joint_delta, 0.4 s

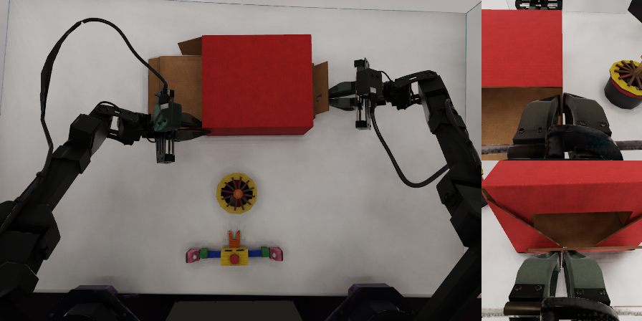R joints -12 51 -11 -121 -77 50, 492 -209 56, 0 86 -52, 100 -2 -2, 0. L joints -6 36 13 108 -62 -48, 417 64 84, 0 -85 -52, -100 0 1, 3. Camera 298 -4 854, 7 -1 -100, -1 -100 1

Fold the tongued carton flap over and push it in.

R517489495509494507500 L502505497502502509497
